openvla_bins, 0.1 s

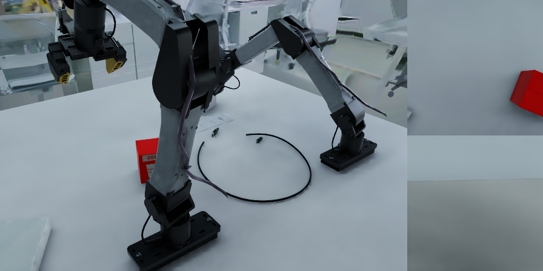R -16 -144 1419, -56 50 66, 52 -41 75, 89. L -256 -138 794, -28 57 77, 79 -31 52, 94. Camera 589, 0 -88 -48

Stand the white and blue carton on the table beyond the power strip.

128 127 128 128 128 128 255 128 128 128 128 128 128 255
